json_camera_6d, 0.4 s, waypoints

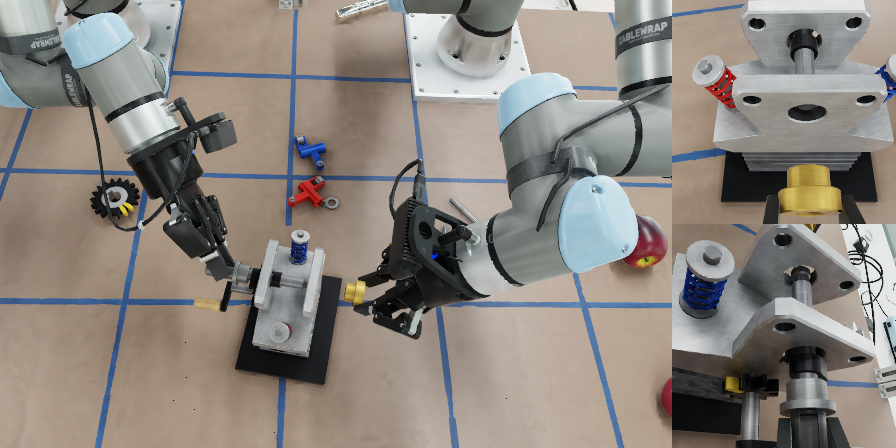R -146 55 692, 44 88 20, -8 26 -96, 20. L 40 91 687, -63 30 72, 16 -85 49, 34. Camera 799, 6 -50 -87
{"right": {"position": [-0.146, 0.055, 0.692], "rotation": [0.896, -0.406, -0.181, -0.078, 0.256, -0.964], "gripper": 0.020}, "left": {"position": [0.040, 0.091, 0.687], "rotation": [-0.764, -0.423, -0.487, 0.159, -0.855, 0.494], "gripper": 0.034}}

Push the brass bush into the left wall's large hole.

{"right": {"position": [-0.145, 0.055, 0.691], "rotation": [0.873, -0.296, -0.388, -0.136, 0.616, -0.776], "gripper": 0.008}, "left": {"position": [0.040, 0.091, 0.687], "rotation": [-0.765, -0.422, -0.487, 0.157, -0.855, 0.494], "gripper": 0.022}}
